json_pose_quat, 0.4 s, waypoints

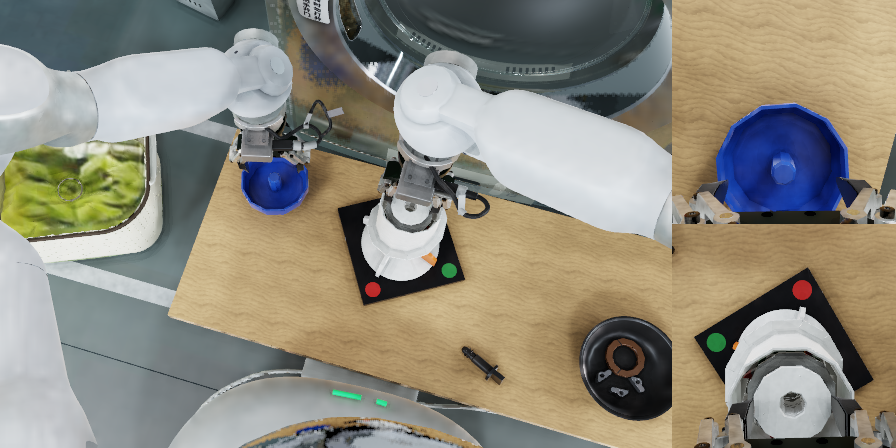R 468 6 328, 0 0 -100, 0 100 0, 56. L 516 242 209, 0 0 -100, -24 97 0, 82. Camera 105 22 1264, 31 8 -95, 26 -97 0
{"right": {"position": [0.468, 0.006, 0.328], "rotation": [0.001, 0.001, 1.000, 0.000], "gripper": 0.056}, "left": {"position": [0.516, 0.242, 0.209], "rotation": [0.001, -0.120, 0.993, -0.001], "gripper": 0.082}}

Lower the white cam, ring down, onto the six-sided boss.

{"right": {"position": [0.471, 0.005, 0.318], "rotation": [0.002, 0.005, 1.000, 0.001], "gripper": 0.042}, "left": {"gripper": 0.083}}
